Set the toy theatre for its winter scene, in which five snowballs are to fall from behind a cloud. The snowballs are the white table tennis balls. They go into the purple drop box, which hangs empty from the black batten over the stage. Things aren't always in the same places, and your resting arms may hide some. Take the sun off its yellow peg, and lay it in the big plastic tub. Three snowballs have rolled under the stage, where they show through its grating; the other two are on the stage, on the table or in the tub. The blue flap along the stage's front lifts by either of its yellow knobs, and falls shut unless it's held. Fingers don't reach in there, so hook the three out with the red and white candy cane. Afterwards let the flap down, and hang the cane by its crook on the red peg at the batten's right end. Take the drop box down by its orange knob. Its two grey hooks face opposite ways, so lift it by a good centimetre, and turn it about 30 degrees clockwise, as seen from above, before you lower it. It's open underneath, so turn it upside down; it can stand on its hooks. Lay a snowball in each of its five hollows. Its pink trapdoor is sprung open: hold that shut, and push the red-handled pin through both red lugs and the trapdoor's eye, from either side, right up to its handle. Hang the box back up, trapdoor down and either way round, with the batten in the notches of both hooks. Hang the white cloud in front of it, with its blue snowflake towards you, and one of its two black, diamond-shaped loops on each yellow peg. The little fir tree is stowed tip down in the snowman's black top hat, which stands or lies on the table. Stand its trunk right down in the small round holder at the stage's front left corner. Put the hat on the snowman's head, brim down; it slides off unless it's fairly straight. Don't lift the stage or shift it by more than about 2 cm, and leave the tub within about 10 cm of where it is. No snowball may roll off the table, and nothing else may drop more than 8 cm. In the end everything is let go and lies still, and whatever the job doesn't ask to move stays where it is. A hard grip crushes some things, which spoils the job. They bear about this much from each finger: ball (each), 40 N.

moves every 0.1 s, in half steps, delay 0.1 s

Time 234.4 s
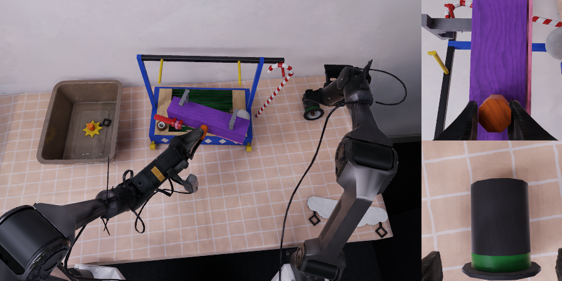C564 R596691376501595533600499501074 L497655329569497572504600501020

hold
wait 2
L500500528502502500490
L499498558502504500490
L499498582502506498490
L496498594502508498490
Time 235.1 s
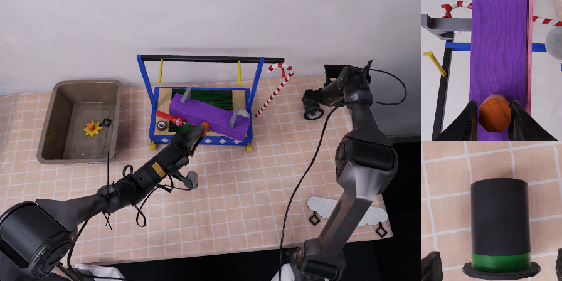C564 R596691376501595533600499501074 L498655333571496570503600502020

L497500568
L497500566500506498490
L498500572498506498490
L499500560
L495500560498504498490
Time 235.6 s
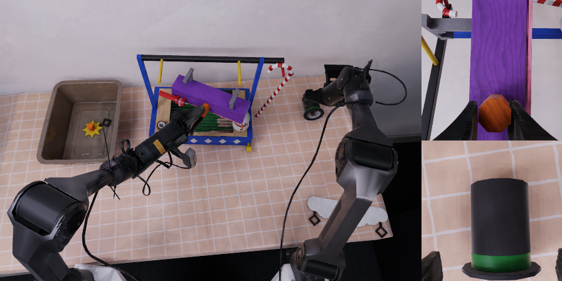C564 R596691376501595533600499501074 L498655347575495566504600503020

L496500556
L496500554500502498490
L494500548
L493500536500502498490
L493486536
